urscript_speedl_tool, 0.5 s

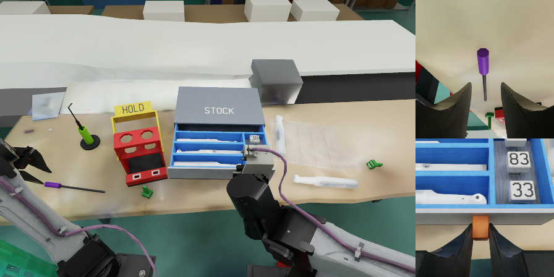R 109 519 292, 0 36 93, 100 0 0, 18. L -475 572 319, 12 99 -1, 13 -1 99, 35. Camera 628, 2 77 64, 100 -2 0

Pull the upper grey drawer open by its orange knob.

speedl(in_tool([-0.002, -0.001, -0.001, 0.01, -0.01, -0.02]), a=5) # right
rq_move(255) # right
speedl(in_tool([0.000, 0.000, 0.000, 0.00, 0.00, 0.00]), a=5) # left
rq_move(149) # left
